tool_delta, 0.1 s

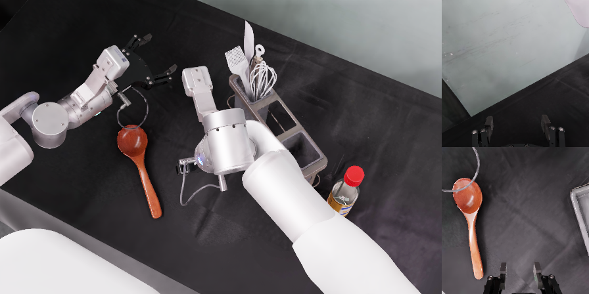R -43 922 418, -21 94 27, 96 14 26, 39. L -123 879 639, 70 14 70, 64 32 -70, 71. Camera 1003, 0 89 45, 100 0 0

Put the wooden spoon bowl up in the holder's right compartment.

R505471505502504496499 L494449476500500501500
